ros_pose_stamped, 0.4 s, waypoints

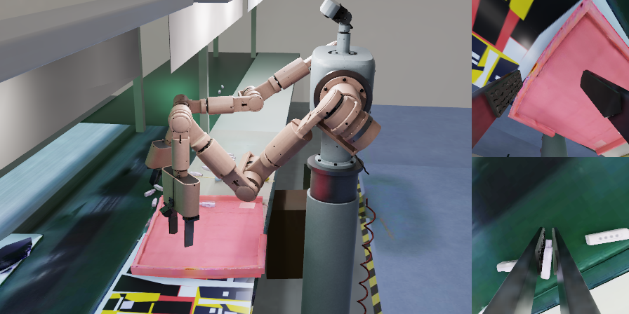R 688 -195 18, 40 -9 -91, -54 -83 -15, 9. L 431 415 120, 3 2 -100, 66 -75 1, 82. Camera 85 1766 860, 13 -93 -34, -99 -14 0
right_pose: {position: {x: 0.6878, y: -0.1953, z: 0.0183}, orientation: {x: -0.933, y: 0.291, z: -0.210, w: 0.015}}
right_gripper: {position: 0.0091}
left_pose: {position: {x: 0.4313, y: 0.4147, z: 0.1203}, orientation: {x: -0.935, y: -0.353, z: -0.015, w: 0.003}}
left_gripper: {position: 0.0817}

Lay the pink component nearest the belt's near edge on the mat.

right_pose: {position: {x: 0.6864, y: -0.1961, z: 0.0168}, orientation: {x: -0.934, y: 0.290, z: -0.208, w: 0.010}}
right_gripper: {position: 0.0071}
left_pose: {position: {x: 0.4316, y: 0.4179, z: 0.1222}, orientation: {x: -0.935, y: -0.354, z: -0.016, w: 0.003}}
